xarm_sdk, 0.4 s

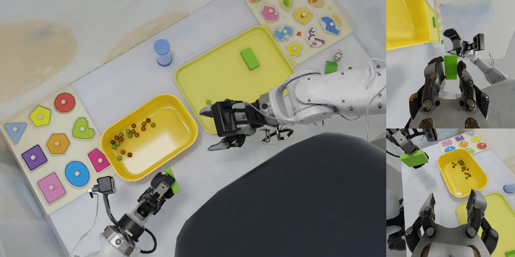R 310 -92 130, 29 83 -48, 93 -36 -7, 80. L 262 44 150, 32 -95 -6, -4 -8 100, 30. Camera 191 24 1025, 16 -10 -98, -55 -84 0
right.set_servo_cartesian([309.9, -91.7, 129.6, -172.0, -60.9, 61.8])
right.set_gripper_position(562)
left.set_servo_cartesian([262.1, 43.6, 149.5, 93.6, -3.8, 18.3])
left.set_gripper_position(212)

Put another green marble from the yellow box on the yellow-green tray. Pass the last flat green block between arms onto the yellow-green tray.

right.set_servo_cartesian([282.2, -73.5, 150.3, -172.3, -70.9, 67.6])
right.set_gripper_position(566)
left.set_servo_cartesian([269.3, 17.3, 153.6, 86.5, 1.1, 18.1])
left.set_gripper_position(127)
